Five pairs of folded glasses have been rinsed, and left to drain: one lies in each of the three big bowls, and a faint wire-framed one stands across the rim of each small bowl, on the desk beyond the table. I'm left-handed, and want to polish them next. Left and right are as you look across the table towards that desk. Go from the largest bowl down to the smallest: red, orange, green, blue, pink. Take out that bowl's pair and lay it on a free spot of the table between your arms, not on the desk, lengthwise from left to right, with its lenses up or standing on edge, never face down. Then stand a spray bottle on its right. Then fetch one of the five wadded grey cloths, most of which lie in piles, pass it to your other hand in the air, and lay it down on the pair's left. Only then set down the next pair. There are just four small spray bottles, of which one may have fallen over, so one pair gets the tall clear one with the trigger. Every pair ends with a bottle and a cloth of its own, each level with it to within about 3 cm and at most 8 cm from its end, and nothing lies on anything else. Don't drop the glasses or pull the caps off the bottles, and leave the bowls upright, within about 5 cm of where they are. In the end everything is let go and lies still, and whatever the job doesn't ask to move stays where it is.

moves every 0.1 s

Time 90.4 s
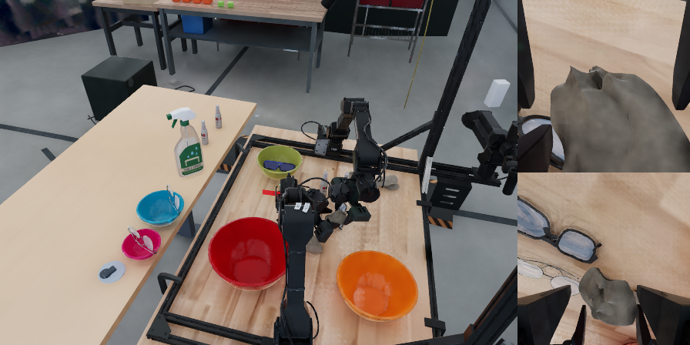C540 R570725465475597496523501403072 L564723460589540521522502402060

hold
hold
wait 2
R501495501 L500502498499499501500
R502489501 L500503495499498502500
R504484501 L499503494499497503500
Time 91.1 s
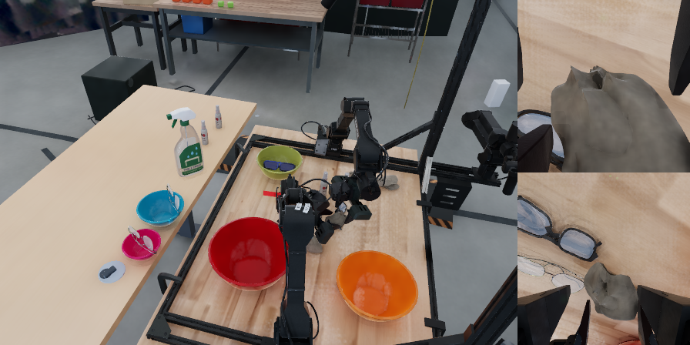C540 R570723465475597496523502403073 L564723458588542522523502403060

R504484500 L499503494499497504500
R503485500 L500503495498497504500
R503484501 L500502495498497503500
R502488501 L500502496499497502500
R502489500 L500503496499497502500
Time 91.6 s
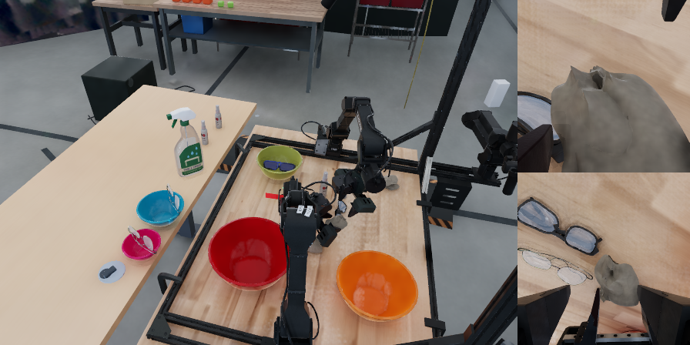C540 R572716465475597495523501403073 L564724456584547525528501404060

R502487500 L499504495499497503500
R502484500 L500504494499497504500
R501485501 L500504495499497504500
R501484500 L500504495498497503500
R501485501 L500504495498497503500
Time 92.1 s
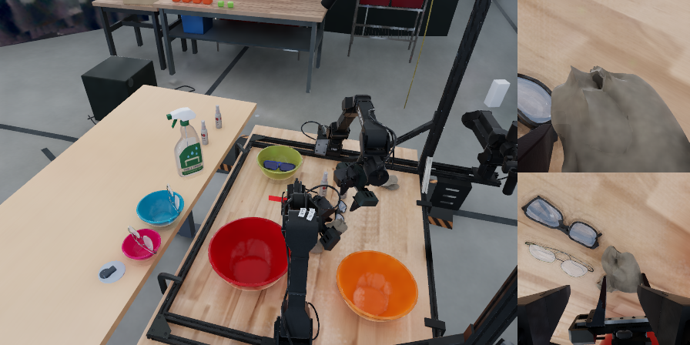C540 R572709465475597495523501403073 L564726453580553528533501405060

R502489500 L500503496499498502500
R501496500 L500506495499496504500
L499510492497494506500
L499512492497493507500
L499513494497493507500
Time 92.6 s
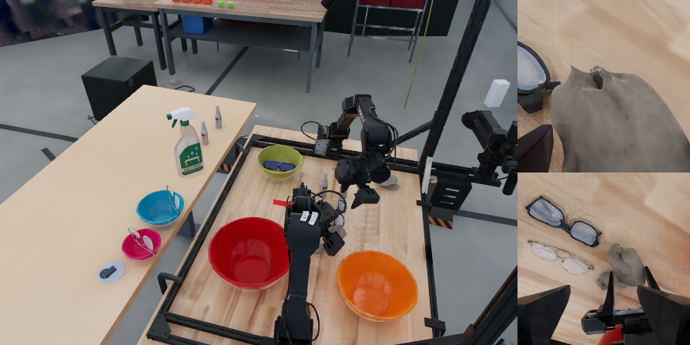C540 R573707465475597495523501403073 L564730450572561532540501408059

L500514496497493508500
L499513497497494507500
L499510498499497504500
L499509499
L500507499
